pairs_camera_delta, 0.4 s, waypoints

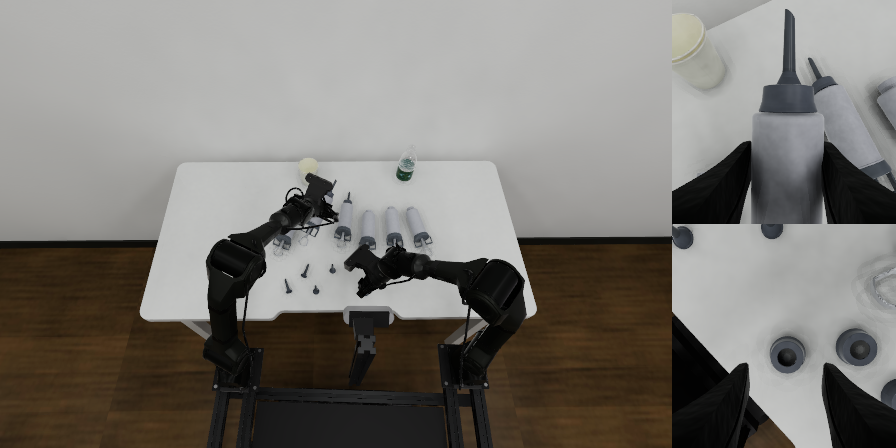R 94 174 1063, -21 38 90, 66 -62 42, 45. L -41 -62 1136, 26 -13 95, 89 42 -19, 43. Camera 1079, 0 -50 -87

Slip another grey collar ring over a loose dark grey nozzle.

R: position x=-1 y=+1 z=+1 rotation rx=+0.1 ry=-0.1 rz=-0.1 grip=+1 | L: position x=-19 y=+2 z=+25 rotation rx=-8.4 ry=-4.9 rz=-4.4 grip=-12
